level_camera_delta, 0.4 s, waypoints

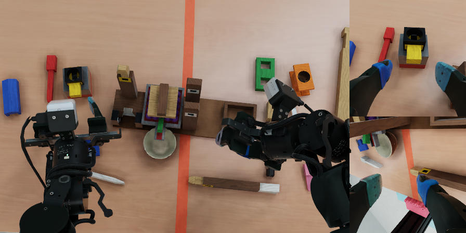R 93 796 193, -58 80 14, 77 60 -20, 38. L -181 846 279, -9 40 91, 100 1 9, 51. Camera 914, 0 96 29, 100 0 0

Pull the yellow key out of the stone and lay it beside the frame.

R500500500500500500499 L498511527497499500499
